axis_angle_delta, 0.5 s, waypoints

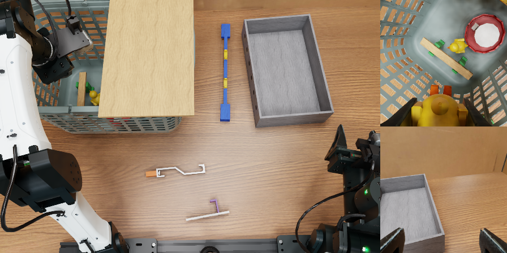R 237 -302 226, 96 -21 -18, -22 -98 0, 63. L 405 344 259, 26 2 -96, -80 -56 -23, 36. Camera 21 35 895, 34 3 -94, -2 -100 -4

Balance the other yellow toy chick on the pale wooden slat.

right position: 0.0 0.0 0.0; rotation: 0.26 0.89 0.37 0.1; gripper: 6.4
left position: 1.1 2.9 -13.4; rotation: -0.12 0.99 0.02 14.0; gripper: 0.0
